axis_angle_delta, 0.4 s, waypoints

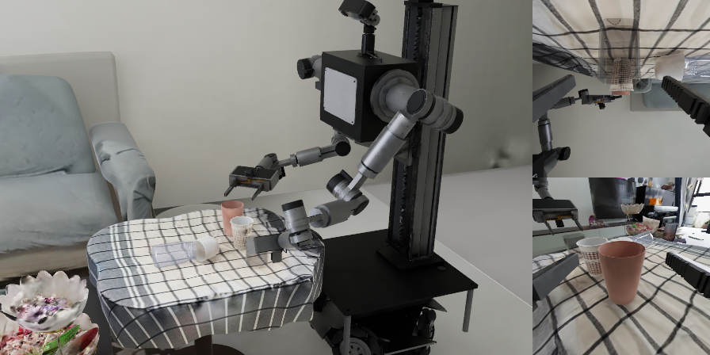R 372 -160 114, 64 76 -13, 76 -65 0, 92. L 410 187 97, 0 -88 -47, 100 0 1, 92. Camera 943 1677 880, -32 -88 -34, -94 34 0

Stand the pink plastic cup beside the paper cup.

done
